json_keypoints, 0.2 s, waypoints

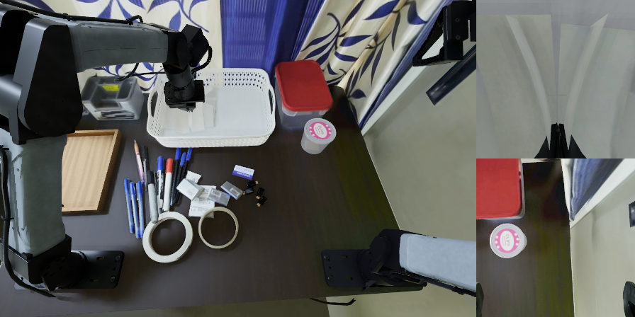R 270 -355 306, 46 1 -89, 1 -100 0, 98. L 436 111 10, 20 4 -98, 11 -99 -2, 1. Camera -18 -31 515, 48 -1 -88, 0 -100 0
{"right": {"points": [214.7, -356.1, 412.4, 269.5, -296.3, 306.1, 270.3, -414.5, 305.6]}, "left": {"points": [411.6, 106.7, 127.8, 437.3, 100.8, 10.2, 435.0, 122.1, 10.6]}}

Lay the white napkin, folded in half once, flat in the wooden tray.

{"left": {"points": [402.3, 109.7, 185.9, 426.1, 104.6, 68.0, 424.0, 124.5, 68.4]}}
